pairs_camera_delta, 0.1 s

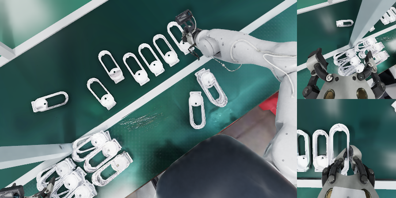R 171 -312 1211, -35 -39 85, 83 -55 9, 6. L -402 291 918, -14 -69 71, 98 -20 0, 121. Camera 1196, 0 -16 -99

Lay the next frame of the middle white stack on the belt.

R: position x=+0 y=+4 z=+18 rotation rx=-0.1 ry=+0.0 rz=-0.1 grip=-5
